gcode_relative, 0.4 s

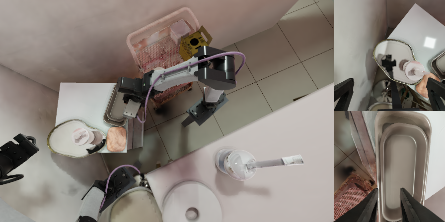R 240 -7 182, 20 44 -88, 75 51 43, 27. L 272 349 422, 45 -3 -89, -3 -100 1, 90. Camera 2 -3 969, 12 -14 -98, -65 -76 3

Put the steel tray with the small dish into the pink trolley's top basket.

T1 G91 G1 X0.0 Y0.3 Z-0.7 A0.0 B0.0 C0.0 S26.9
T2 G91 G1 X0.0 Y0.0 Z0.0 A0.0 B0.0 C0.0 S89.6
